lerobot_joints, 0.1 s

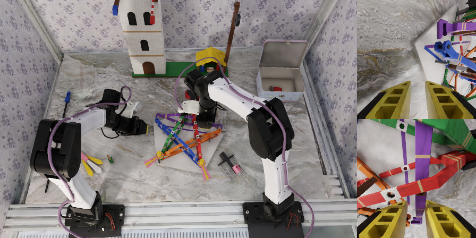R joints 33 118 95 -68 0 -45, 326 -93 67, -2 -2 -100, 98 -21 -1, 22. L joints -11 100 53 -28 38 -3, 306 150 40, 10 -64 -76, -24 -76 60, 17. Camera -152 2 953, 49 1 -87, -1 -100 -2
{"right_j1.pos": 33.0, "right_j2.pos": 118.2, "right_j3.pos": 95.1, "right_j4.pos": -68.1, "right_j5.pos": 0.2, "right_j6.pos": -44.8, "right_grip.pos": 24, "left_j1.pos": -11.2, "left_j2.pos": 99.6, "left_j3.pos": 52.5, "left_j4.pos": -27.9, "left_j5.pos": 37.8, "left_j6.pos": -3.0, "left_grip.pos": 18}

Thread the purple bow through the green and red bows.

{"right_j1.pos": 32.4, "right_j2.pos": 118.0, "right_j3.pos": 95.2, "right_j4.pos": -68.1, "right_j5.pos": 0.1, "right_j6.pos": -45.0, "right_grip.pos": 26, "left_j1.pos": -11.2, "left_j2.pos": 99.6, "left_j3.pos": 52.5, "left_j4.pos": -27.9, "left_j5.pos": 37.8, "left_j6.pos": -3.0, "left_grip.pos": 19}
